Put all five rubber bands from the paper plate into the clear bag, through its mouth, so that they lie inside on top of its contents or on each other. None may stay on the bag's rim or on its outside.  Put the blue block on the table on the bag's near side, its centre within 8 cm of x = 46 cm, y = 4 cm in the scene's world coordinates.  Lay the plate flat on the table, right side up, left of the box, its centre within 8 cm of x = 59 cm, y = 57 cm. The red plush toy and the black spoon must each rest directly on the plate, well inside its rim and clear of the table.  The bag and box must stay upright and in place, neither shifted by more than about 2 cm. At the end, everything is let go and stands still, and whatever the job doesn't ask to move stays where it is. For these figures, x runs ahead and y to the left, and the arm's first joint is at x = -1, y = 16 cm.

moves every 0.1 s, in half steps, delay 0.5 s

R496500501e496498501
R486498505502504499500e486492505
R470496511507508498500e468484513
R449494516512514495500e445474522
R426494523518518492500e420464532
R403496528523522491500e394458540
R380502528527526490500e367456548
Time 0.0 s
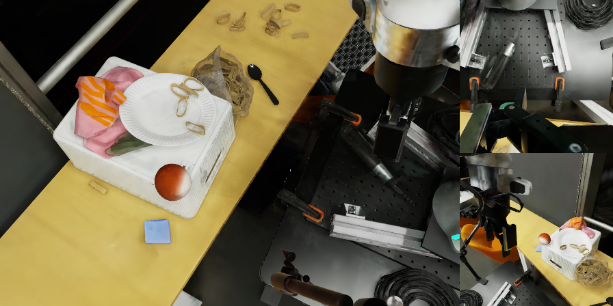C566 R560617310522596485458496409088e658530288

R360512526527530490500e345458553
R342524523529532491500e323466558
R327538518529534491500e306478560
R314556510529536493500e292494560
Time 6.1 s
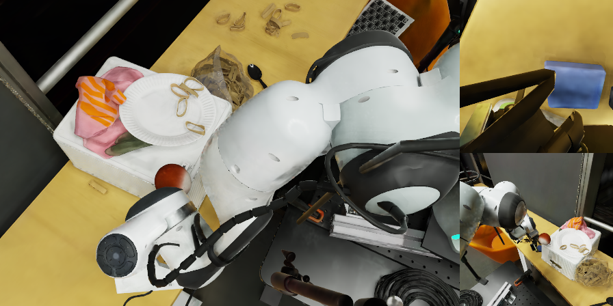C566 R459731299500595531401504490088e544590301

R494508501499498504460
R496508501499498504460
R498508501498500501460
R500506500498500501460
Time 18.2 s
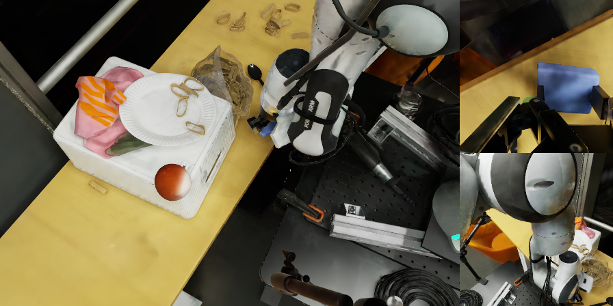C566 R527729374494599516414503449055e559566335

R500518498
R498510500
hold
hold
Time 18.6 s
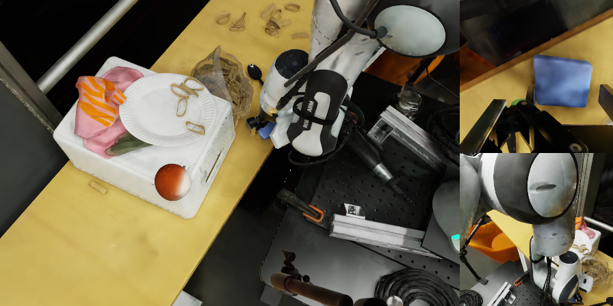C566 R526730374494599515414502449070e559567336

R500496500
R502496500
R502496499
R502496499
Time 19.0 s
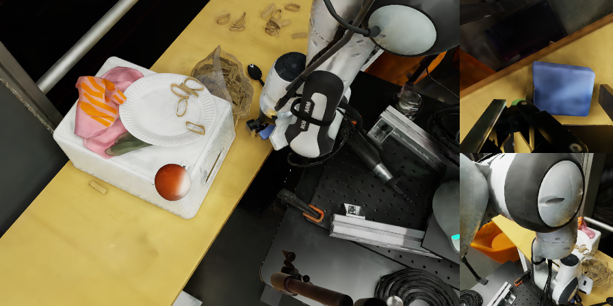C566 R527733374494599514414502449070e559570338

R502496499
R502496499
R502496499
R502496499
R502496499
R502496499
R502496499
R502496499
R502496499
R502496500
R502496500
R501496502
hold
R503468497
R506438491
R510398476500508502500
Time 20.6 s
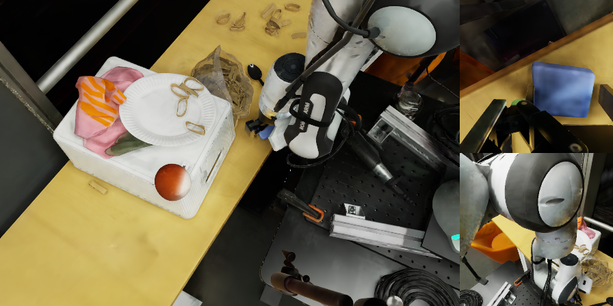C566 R526733373494599514414501449070e559570338

R516366461498514501500
R520348441495524503500
R526340428491534502500
R500342440491538502500
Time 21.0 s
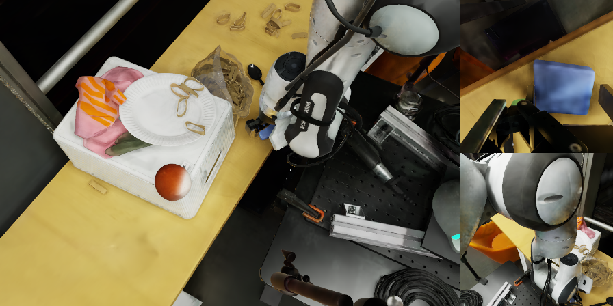C566 R526731373493599514414501449070e560567337

R474346457491540502500
R451372482491544504517
R438400499490550506517
R430426518490554506514
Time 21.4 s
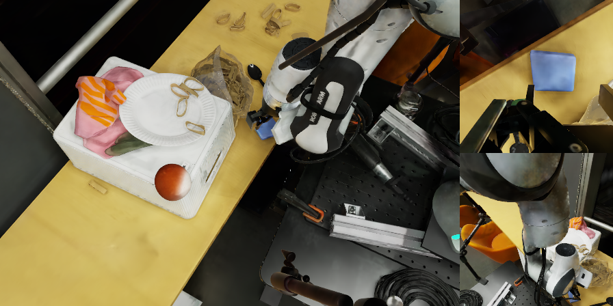C566 R526715370491598515411499455070e566554331

R422442532490556506505
R412452540491554504500
R407458543491550504500
R416466539493542502500
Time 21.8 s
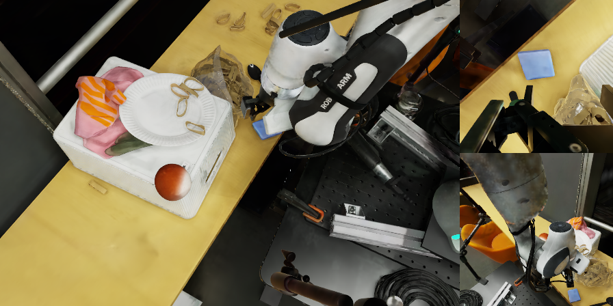C566 R522694363491599513404495472078e578538321

R414472541493540502500
R413478545493540502500
R408482548494540501500
R405484551496540501500
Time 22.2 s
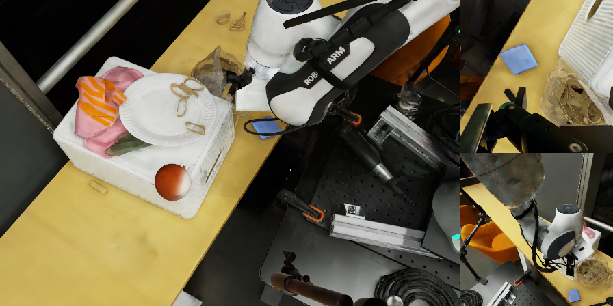C566 R514685366490599511401490495088e582535318

R410488548496536501500
R419494544496532499500
R431498539496528499500
R444504534497522497500
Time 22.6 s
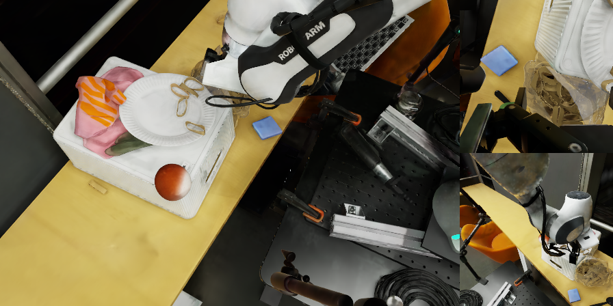C566 R501677370488599509402486517088e581536318

R453506532499520498500
R460508527499518498500
R463508526499516498500
R468508523499514496500
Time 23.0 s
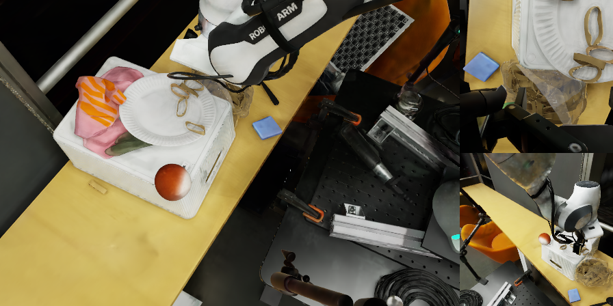C566 R492672375486599509406484531088e578538318

R468508523499512496500
R470508522499512496500
R470508522499512498500
R474510521499512498500
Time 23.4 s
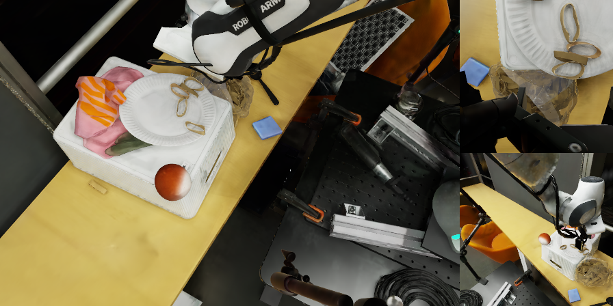C566 R486671377486599509409484539088e575540319

R481512518499510496500
R486514517499508496500
R488516516499506496500
R488516514499506496500
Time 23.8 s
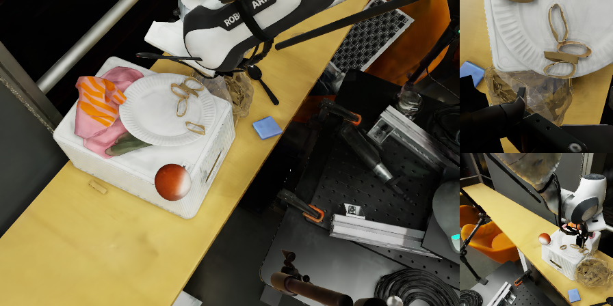C566 R483669379486599509411484543088e574541319

R488516514499506496500
R488514514501504496500
R491510510
R496504507
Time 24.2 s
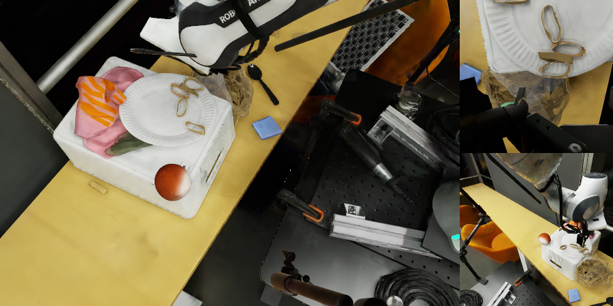C566 R481669379486599508412483545088e573542319

hold
R502496500
R504496499
R504496499
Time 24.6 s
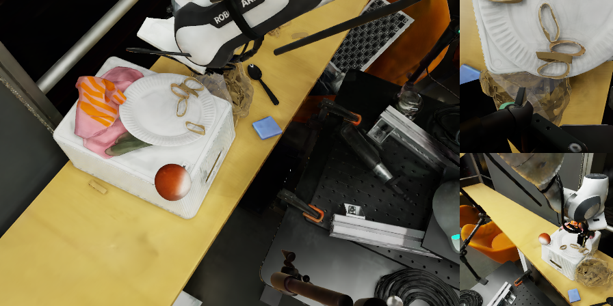C566 R480670381487599508413485547088e571543320

R504496499
R504496499
R504496499
R505496497
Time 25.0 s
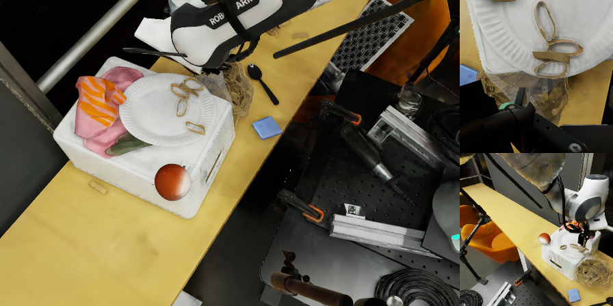C566 R479671381488599509413485547088e570545320

R505496497
R505496497
R502526499496500493478
R502554499493500488478
R498552501495500488482
R487566509497500489491
R483570512497500489500
R481572512495498488500
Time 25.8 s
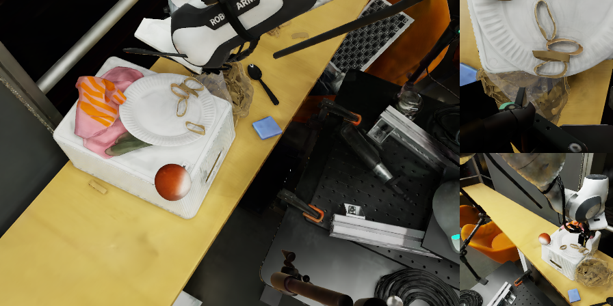C566 R479671381488599509413485547086e570545320

R481560512496498491500
R479554511497500495500
R479546509
R482542506
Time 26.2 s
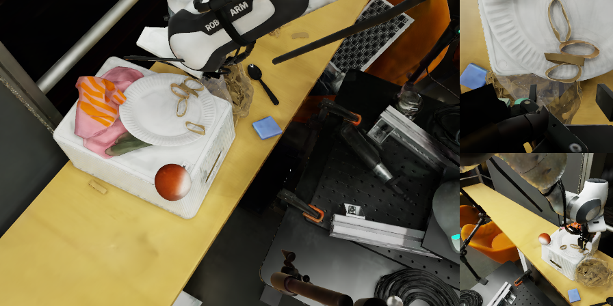C566 R481677380494600506412492547066e567548321

R483534504
R483532504
R483532504
R483534504
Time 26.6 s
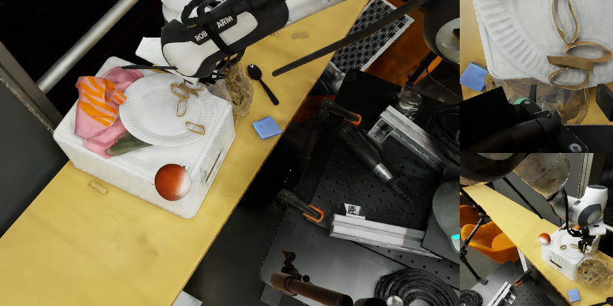C566 R481684381500600505412497547066e563553322

R483538502
R481534502
R481530504497500503481
R479524503497500503481
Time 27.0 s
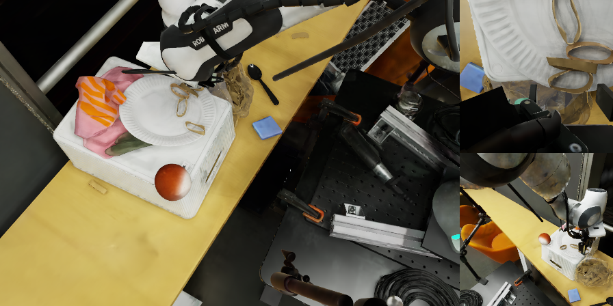C566 R481687382501600505412498547066e561555322

R479520503499500504485
R481518504497500503494
R483518502
R485516503
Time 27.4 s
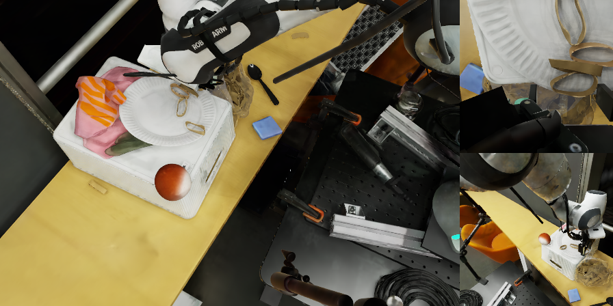C566 R482689381502600505412499547064e561556323

R489514502
R492508500
R494502499
R497498497
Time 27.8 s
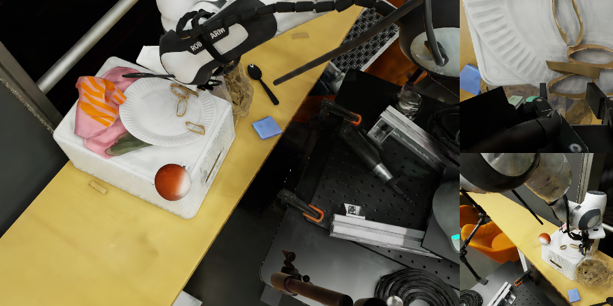C566 R481690382502600505412499547047e560557323

R499496498
R500498498500498502494
R502498499500498502494
hold
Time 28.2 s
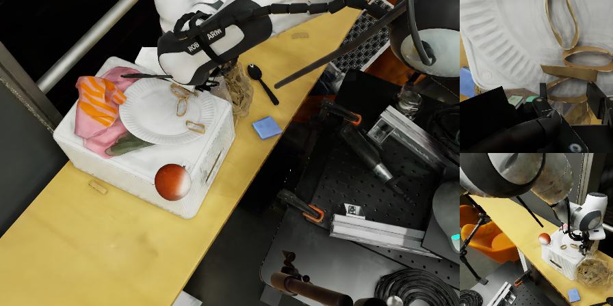C566 R479692382501600504412499547047e559559325

R504498499
R504498499
R504498499
R506498499
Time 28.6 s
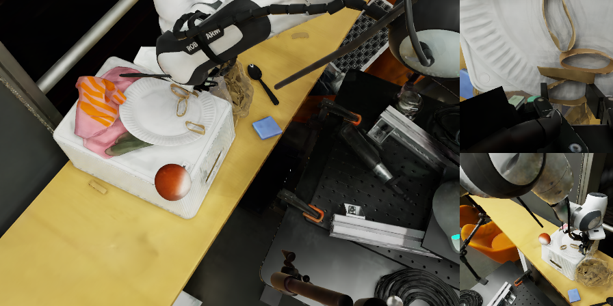C566 R479692382501600503412499547045e559560325

R507498498
R505498497
R503496497
R503496497500500500485
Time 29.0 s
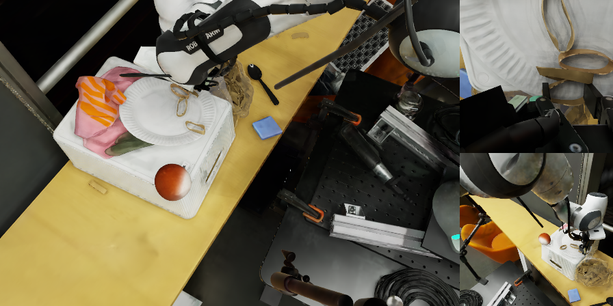C566 R478692382500600503412498547041e559560325

R503496497500500500485
R500496498500500500485
hold
hold
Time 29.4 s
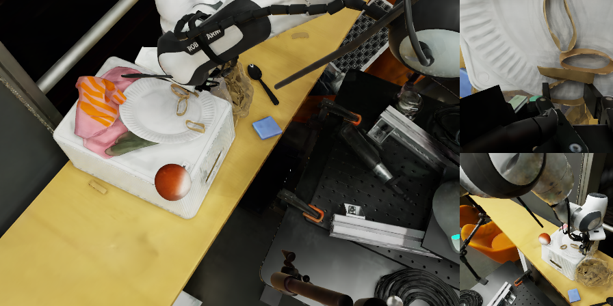C566 R479693382500600503412498547041e559560325

hold
hold
hold
hold
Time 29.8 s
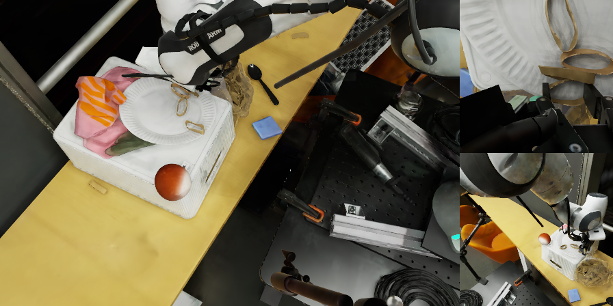C566 R479692382500600503412498547041e559559325

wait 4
R502470499
R504438499
R513420497503512505490
R528410496504524509490
R544420496507538514490
R551432494508546518490
R560450492509550523490
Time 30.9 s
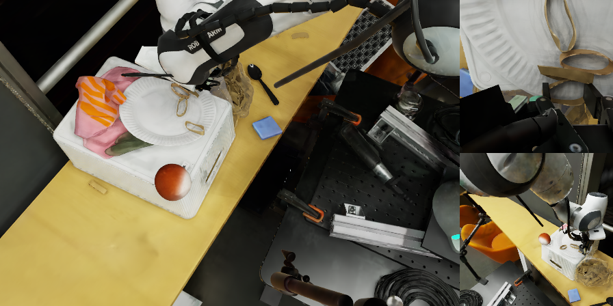C566 R479692382499600503412498547041e559559325

R564462491508552525490
R570474492508552525490
R574480493508554525490
R578486494508554525490
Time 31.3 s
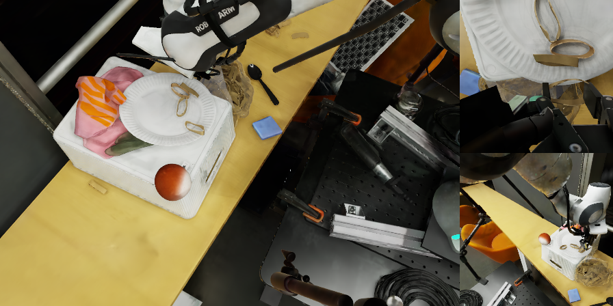C566 R480679383493600506417491555041e565550322

R578490492508554527490
R574494493506550526490
R567498496506548524490
R549504502505538520490
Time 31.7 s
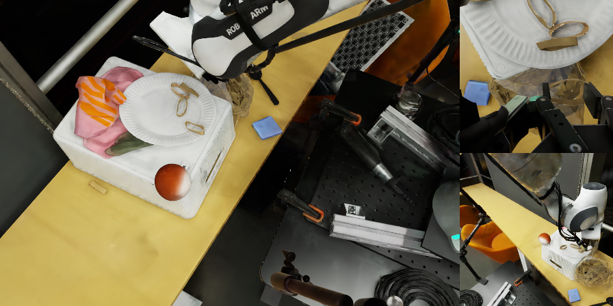C566 R487675383484598514434479572041e572542318

R530510505503528515490
R508520510502518511490
R492530515500512508490
R482538522501508504490
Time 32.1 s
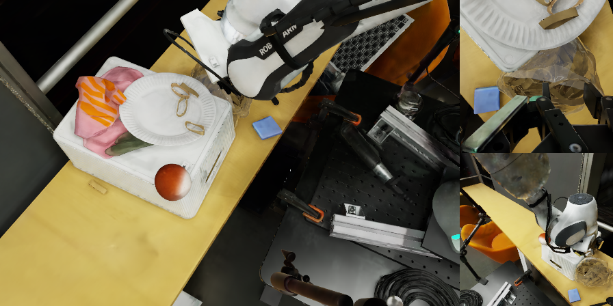C566 R498675383476594523456468584041e576538315

R477548527501506502490
R470552530501506502490
R465556533
R468544529
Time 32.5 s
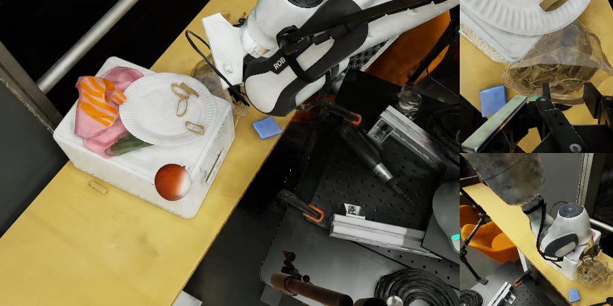C566 R504678382473592528469465588041e577538316

R468542529
R469538527
R469534525
R474528522
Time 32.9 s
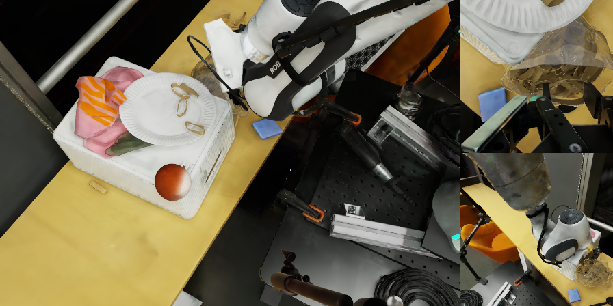C566 R504683384473592528470465589041e574541319

R476526523
R476524521
R476526521
R476526521
